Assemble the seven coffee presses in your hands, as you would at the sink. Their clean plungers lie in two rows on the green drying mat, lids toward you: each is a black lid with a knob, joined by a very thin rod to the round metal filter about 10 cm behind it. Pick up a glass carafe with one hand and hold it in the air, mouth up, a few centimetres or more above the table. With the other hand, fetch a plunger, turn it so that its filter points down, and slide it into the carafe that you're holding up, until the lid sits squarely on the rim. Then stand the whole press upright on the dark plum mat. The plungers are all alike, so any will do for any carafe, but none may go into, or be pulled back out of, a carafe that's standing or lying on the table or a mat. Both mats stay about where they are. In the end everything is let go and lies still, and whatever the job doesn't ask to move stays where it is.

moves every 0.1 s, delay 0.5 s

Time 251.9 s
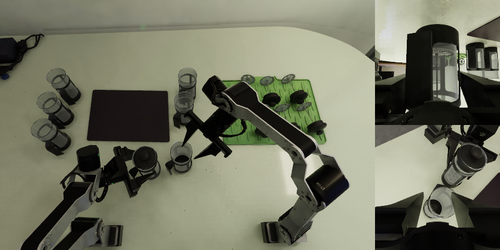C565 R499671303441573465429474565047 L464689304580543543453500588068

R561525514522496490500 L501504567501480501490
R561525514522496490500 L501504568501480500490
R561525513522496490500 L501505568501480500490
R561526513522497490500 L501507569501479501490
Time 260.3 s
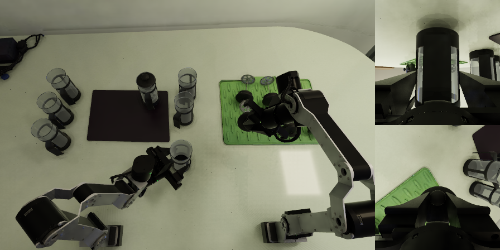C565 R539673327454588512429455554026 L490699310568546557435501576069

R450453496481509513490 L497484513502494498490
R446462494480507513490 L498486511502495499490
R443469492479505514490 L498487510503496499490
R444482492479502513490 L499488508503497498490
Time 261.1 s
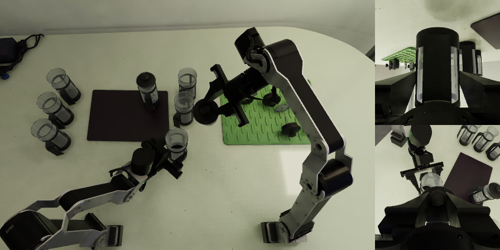C565 R499639320427565481462484591026 L487693317559546567425500566069

R496497500 L501492504
R499496500 L501493503
R500497500 L501493503
R500497499 L501493503
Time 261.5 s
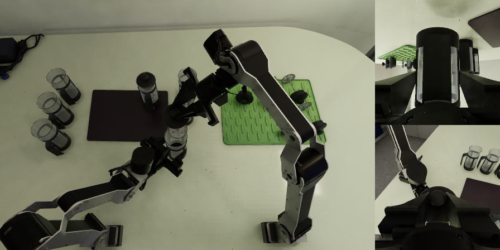C565 R484638317420551467462501593026 L486692319557545569423500564069

R500497499 L500494502
L500496502
L500498501
hold
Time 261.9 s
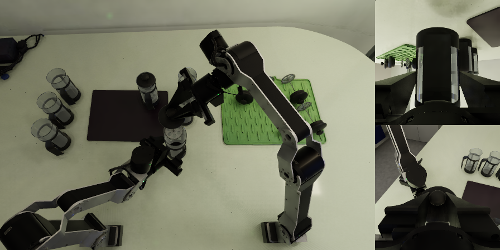C565 R483638317420550467462501593026 L486691319557545569423500564069

hold
hold
R503501499
R507502497
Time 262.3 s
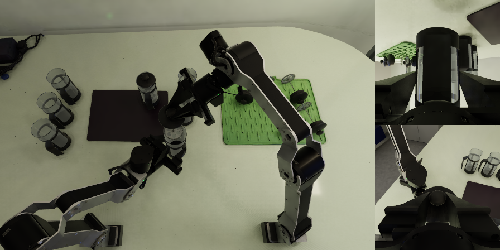C565 R483638317420550467462501592026 L486690320557543570423500564069

R506509498
R503515501
R501518501
R501517500
R501516500
R501517500
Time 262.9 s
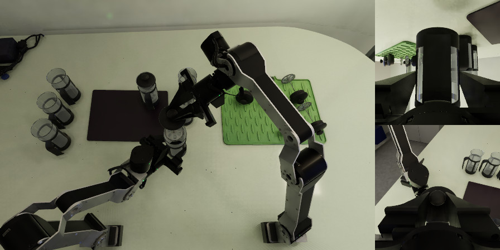C565 R484638316420550466462501592026 L486690320557543570423500564069

R501512500
R501506500
hold
hold
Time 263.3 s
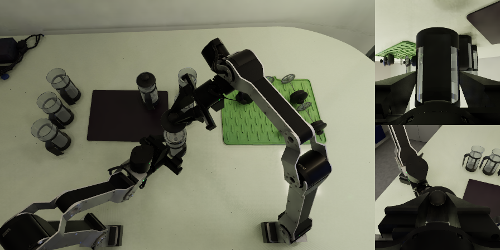C565 R484644316420550467462501592026 L486690320557543570423500564069

hold
R500511501
R499521501499500499490
R499536501497500498490
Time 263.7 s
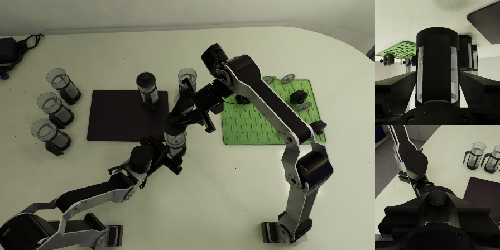C565 R484647316420550466462501592026 L486690320557543570423500564069

R499544501497500497490
R499544500497500497490
R500539499497500498490
R500528499
R500521499
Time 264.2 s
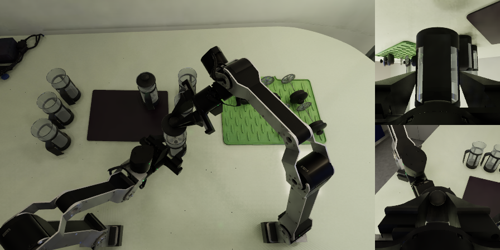C565 R484651316420549467462500592026 L486690320557543570423500564069

R500513499
R500508499
R500505499499500499522
R500503500500500499522
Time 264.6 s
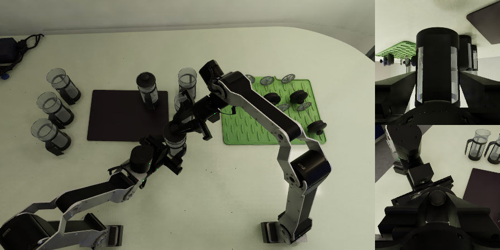C565 R483665317420550466462502592026 L486690320557543570423500564069

R506497502500500499519
R511491504
R525488508503499498500
R536489510508498498500
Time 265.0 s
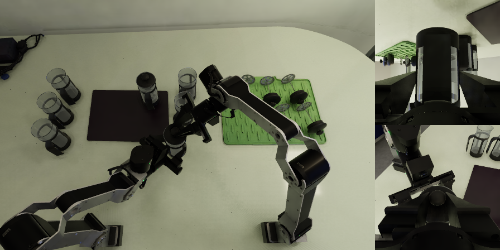C565 R484668317421550466462503592028 L486690320557543570423500564069

R551501509515496495500 L494500506500498500490
R560512506521492493500 L488501511500496500490
R566519503522491491500 L471501526500492500490
R566522502522491490500 L458502536500490501490
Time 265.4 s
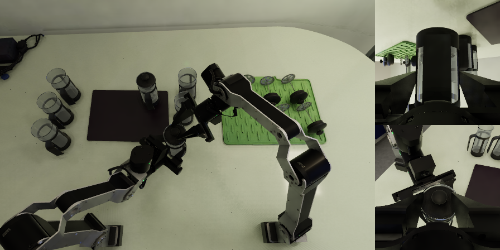C565 R488666318422551465460502592047 L486690320557543570423500564069

R566523500522491490500 L446502546500487501490
R565523499522490491500 L444502549500486500490
R565524500522490491500 L442503550500485500490
R565525500522490490500 L442503550500486500490
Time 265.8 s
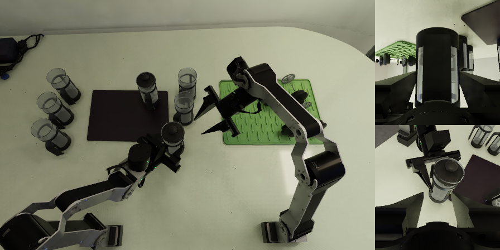C565 R510668322429565474450478584047 L481690323555543572420500561069

R566525499522489490500 L442503550500487500490
R565524499521489490500 L442502550500487500490
R565525499521490489500 L441504549499487500490
R564525499522490489500 L441504549499487500490
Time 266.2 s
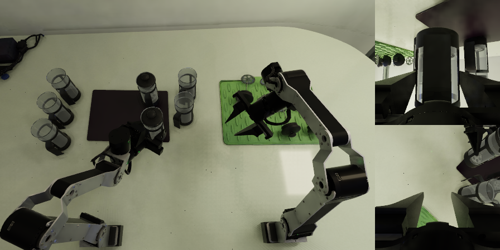C565 R536677324440579490434458563047 L461691340541543580411500546069

R564524498521490489500 L441506549500487500490
R564525498521490489500 L442507548500488500490
R561524498519491489500 L446510545500489500490
R556523498518492490500 L449512542500490500490
